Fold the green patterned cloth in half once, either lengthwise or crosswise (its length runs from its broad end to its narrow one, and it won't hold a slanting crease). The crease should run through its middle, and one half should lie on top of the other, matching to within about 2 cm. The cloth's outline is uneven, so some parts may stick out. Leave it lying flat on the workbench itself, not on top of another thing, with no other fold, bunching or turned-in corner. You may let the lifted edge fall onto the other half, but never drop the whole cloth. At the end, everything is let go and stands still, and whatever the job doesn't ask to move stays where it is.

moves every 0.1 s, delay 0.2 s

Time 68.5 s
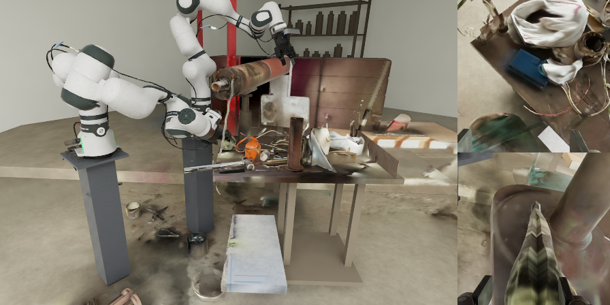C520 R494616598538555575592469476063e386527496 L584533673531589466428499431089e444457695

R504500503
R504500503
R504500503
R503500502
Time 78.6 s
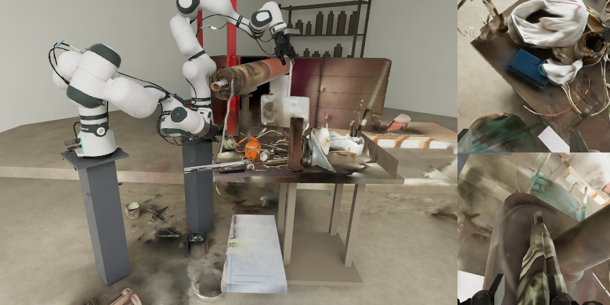C520 R491614606546551573579439493042e390526499 L584533673531589466428499431089e444457695

R501499501
R502499501
R505502502502500500500
R507505502501500501500
R506508502501500503500
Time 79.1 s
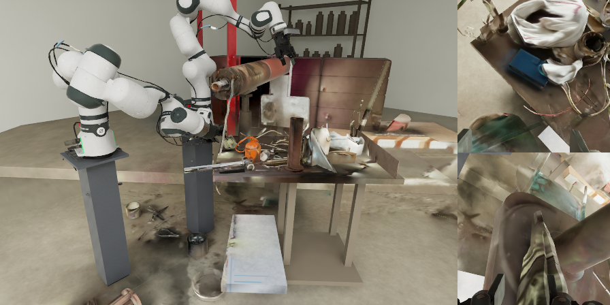C520 R492614606547551573579439492042e390527499 L584533673531589466428499431089e444457695

R504510502501500505500
R498510503501499507500
R494508502501499508500
R490507502501499509500
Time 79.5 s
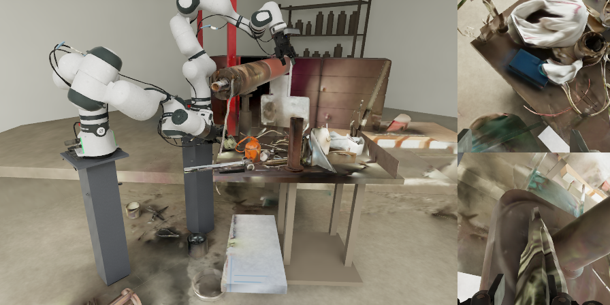C520 R493616606547550573579440490042e390529499 L584533673531589466428499431089e444457695

R488507501500499510500
R487508500500498509500
R485509500499498508500
R486509499499498507500
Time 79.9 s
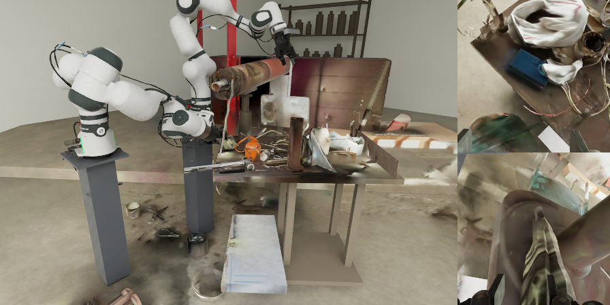C520 R492617606545551573582445488042e390529499 L584533673531589466428499431089e444457695

R485510499499498506500
R484511498498498505500
R483513498498498505500
R484512498498498505500
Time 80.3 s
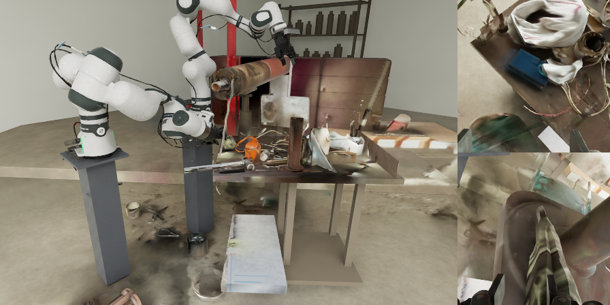C520 R491618607544551574584447487042e390529499 L584533673531589466428499431089e444457695

R485512497498498505500
R486512496498498505500
R487512495498498505500
R488512495498498504500
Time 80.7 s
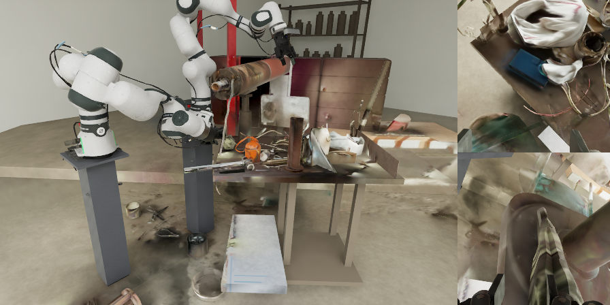C520 R490618607544551574584447488043e390529499 L584533673531589466428499431089e444457695

R488511495498498504500
R489511494498498504500
R492510494498498504500
R496504495498499502500
